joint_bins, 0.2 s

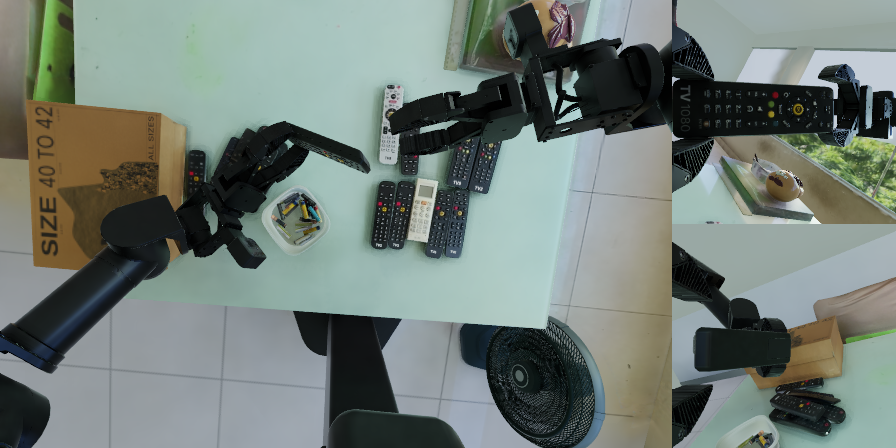R joints -69 -24 82 -41 -155 84 -5, 403 27 315, -30 91 -30, -23 -37 -90, 73. L joints -7 63 -54 -90 -28 -29 43, 394 187 240, 72 -68 8, -26 -38 -89, 51. Camera 330 112 788, -13 -2 -99, 10 -100 0

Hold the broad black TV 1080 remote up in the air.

128 129 128 128 128 128 129 175 126 128 128 130 127 126 129 24
